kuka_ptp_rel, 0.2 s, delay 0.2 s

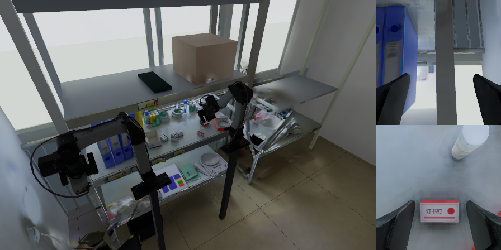R joints 2 88 34 5 -3 -2, 336 -294 25, 66 7 -75, 9 -100 -1, 73. L joints 90 93 90 -86 29 -89, 112 597 233, 48 2 -87, 1 100 2, 87. Camera -678 503 901, 69 -43 -58, -53 -85 0

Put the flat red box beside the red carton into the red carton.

R: PTP_REL {A1 0.03, A2 -0.12, A3 0.09, A4 -0.20, A5 0.34, A6 -0.12}
R: GRIP(64.9)
